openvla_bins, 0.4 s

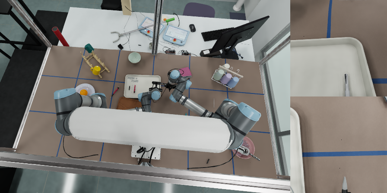R 248 -79 1697, 0 35 94, 99 10 -3, 10. L 108 -85 1751, 5 -25 97, 100 9 -3, 20. Camera 1650, 1 -35 -94

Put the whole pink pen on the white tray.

128 128 128 128 128 128 1 115 126 116 123 126 108 58
